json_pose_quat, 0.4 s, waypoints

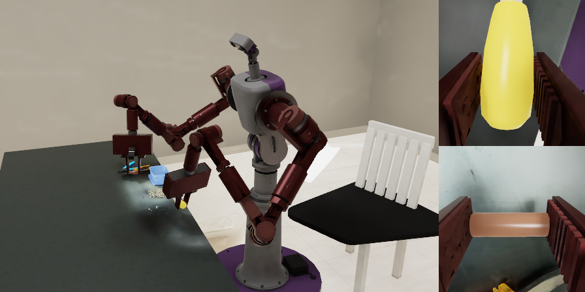R 557 -126 46, 6 17 -98, 95 -31 1, 39. L 438 250 56, 11 -36 -93, -94 -33 1, 25. Base. Camera 765 1706 820, -29 -89 -34, -95 31 0
{"right": {"position": [0.557, -0.126, 0.046], "rotation": [0.050, -0.807, -0.584, -0.075], "gripper": 0.039}, "left": {"position": [0.438, 0.250, 0.056], "rotation": [0.115, 0.801, -0.568, 0.150], "gripper": 0.025}, "base": [0.000, 0.000, 0.000]}

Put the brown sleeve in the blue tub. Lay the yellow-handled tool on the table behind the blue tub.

{"right": {"position": [0.546, -0.079, 0.099], "rotation": [0.092, -0.838, -0.516, -0.154], "gripper": 0.027}, "left": {"position": [0.521, 0.127, 0.066], "rotation": [0.174, 0.694, -0.678, 0.169], "gripper": 0.013}}
